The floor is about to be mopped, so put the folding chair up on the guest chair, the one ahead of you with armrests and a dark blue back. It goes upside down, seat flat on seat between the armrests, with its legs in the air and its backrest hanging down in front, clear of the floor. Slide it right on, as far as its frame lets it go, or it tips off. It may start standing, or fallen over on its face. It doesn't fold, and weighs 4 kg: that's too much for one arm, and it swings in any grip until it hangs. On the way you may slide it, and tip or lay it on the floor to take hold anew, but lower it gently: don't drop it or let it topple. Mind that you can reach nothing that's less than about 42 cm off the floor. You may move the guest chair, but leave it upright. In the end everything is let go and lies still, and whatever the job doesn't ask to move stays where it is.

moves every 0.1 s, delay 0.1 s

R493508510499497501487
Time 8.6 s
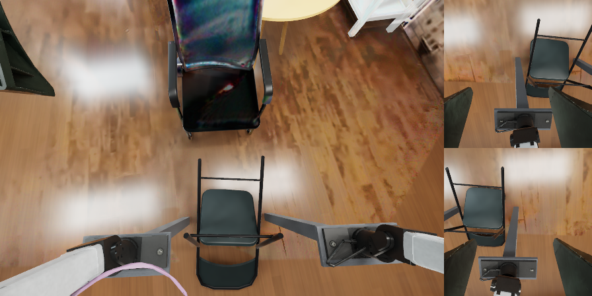C573 R604556298497588548600502504087 L428556294498588547600498506087

R486517521499494502487
R485518522499494502492
R481521522497492502500
R477520523498491503500
R473522526499490504500
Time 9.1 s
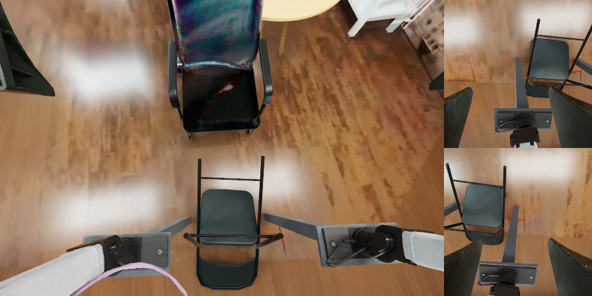C573 R599564306493589545599502512075 L428556294498588547600498506087

R471526524498490504500
R469526521498490504500
R468526520498490504500
R475520515499492504500
R474521513498492504500
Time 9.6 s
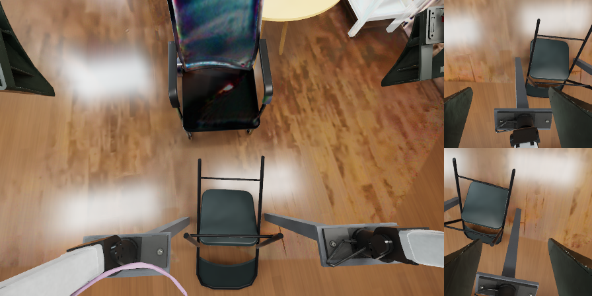C573 R589575316485590541597505523075 L428556294498588547600498506087

R472523514498492504500
R466527515498490504500
R473523511498492504500
R472522508498492504500
R470523509499492504500
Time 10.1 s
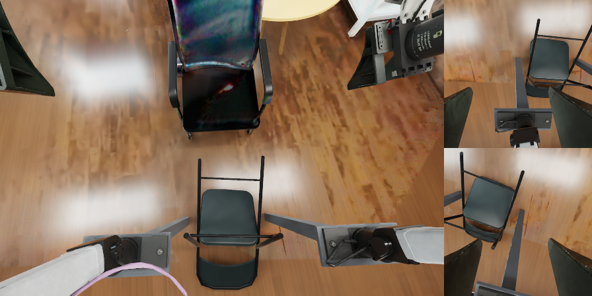C573 R580584321479590538594508532075 L428556294498588547600498506087

R464528509498490504500
R471524505497492503500
R471524503497492503500
R469524504498492504500
R464529504498491504500
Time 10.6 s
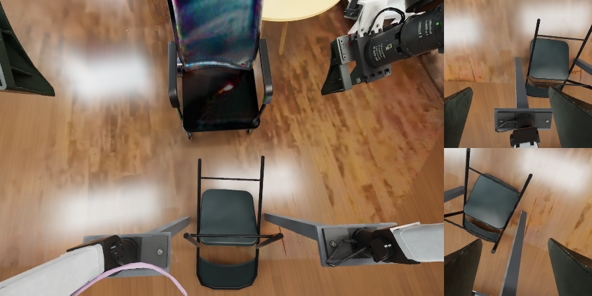C573 R569594324474590534590511542075 L428556294498588547600498506087

R471525501497492503500
R471525498497492503500
R469525499498492504500
R464529497498491504500
R471525495497492503500
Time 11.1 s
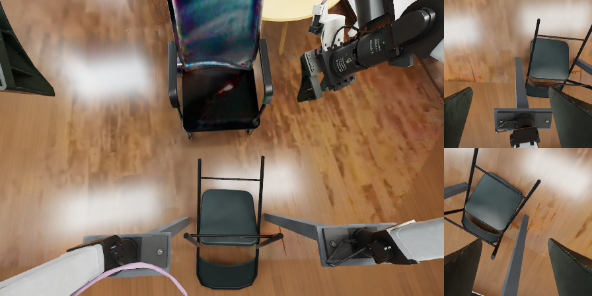C573 R558605325469590529585513551075 L428556294498588547600498506087

R472526493496493503500
R470526494497492504500
R465531492497491504500
R471526491497492503500
R472525489497492503500
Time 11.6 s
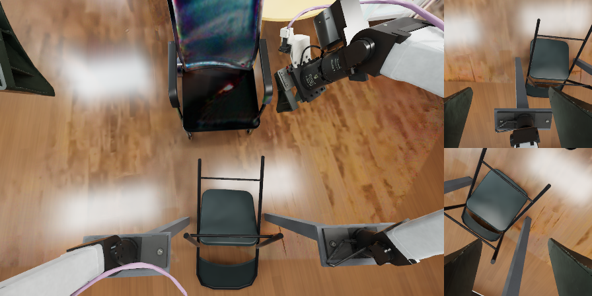C573 R547617322465591523579516559075 L428556294498588547600498506087

R471525489497492503500
R467530486497491503500
R473526487496493503500
R475526484496493503500
R474526485497492503500
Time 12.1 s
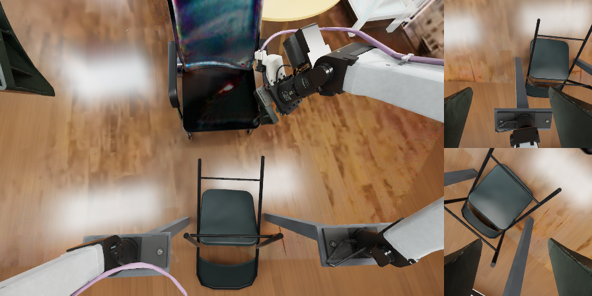C573 R538627319461591518573518565075 L428556294498588547600498506087

R469530481497491503500
R474526482496492503500
R476526480496492503500
R476526481497492503500
R472530477496491503500
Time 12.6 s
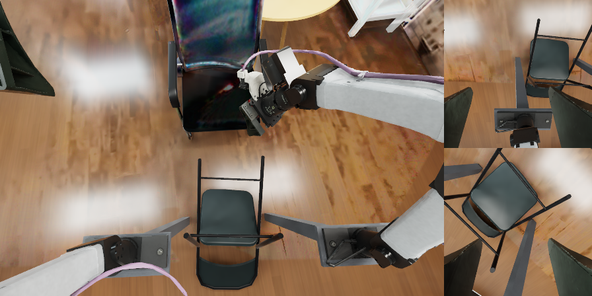C573 R529637313458590513566521572075 L428556294498588547600498506087

R478525478496493502500
R479525477496493502500
R478525477497492503500
R475529473496491503500
R481525474495492502500
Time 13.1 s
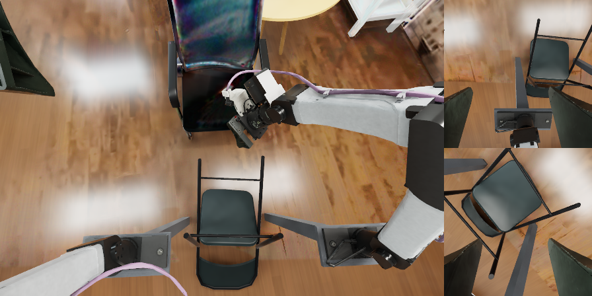C573 R520648305456590506558523578075 L428556294498588547600498506087

R483525473496493502500
R481525474497492503500
R480529468496491502500
R484525471495493501500
R486525470495493502500
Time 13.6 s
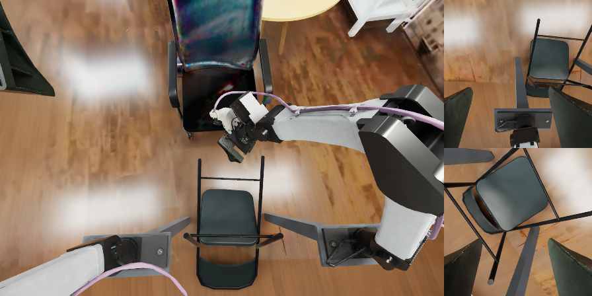C573 R514658295456590499550525583075 L428556294498588547600498506087

R485524471496492503500
R484528466496491502500
R488524469495493501500
R490524468495493501500
R490524468496493502500
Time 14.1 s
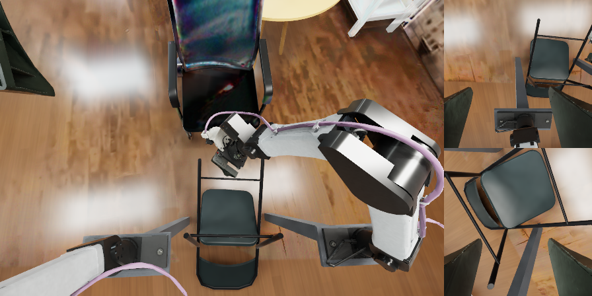C573 R509667285455589493541528587075 L428556294498588547600498506087

R489528464496491502500
R493523467495493501500
R495523467495493501500
R494523467495493502500
R494527462495491501500
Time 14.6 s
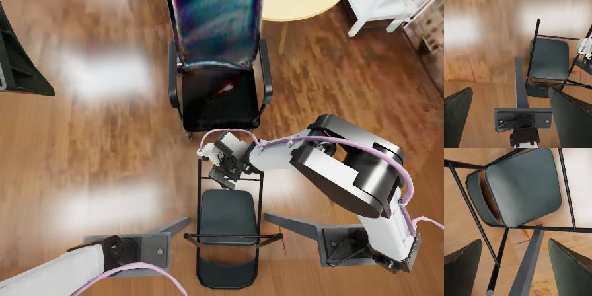C573 R506677275454588488532529590075 L428556294498588547600498506087

R497523465495493500500
R499522465495493501500
R499522466495493501500
R501526461495492501500
R502522465495493500500
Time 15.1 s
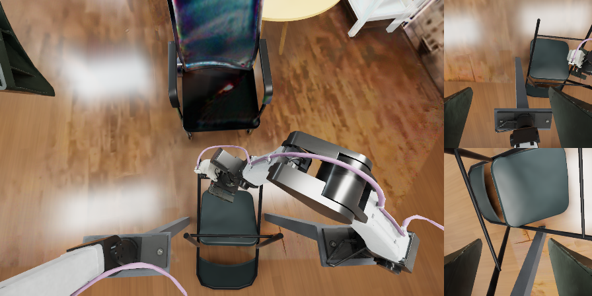C573 R506686262456588481523532592075 L428556294498588547600498506087

R505522465495493499500
R505522466495493500500
R506525462495492500500
R508521466495493499500
R511521466494494499500
